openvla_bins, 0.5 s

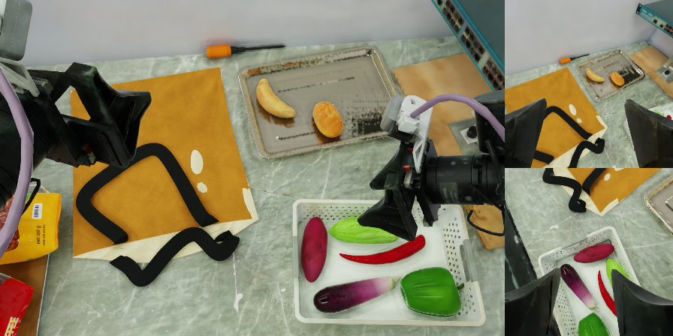R 162 43 600, -79 3 61, 40 -73 56, 57. L -152 -79 435, 34 -76 56, 94 23 -26, 88. Camera 804, -1 -46 -89

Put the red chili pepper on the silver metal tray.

159 165 181 125 143 44 101 128 128 128 128 128 128 255
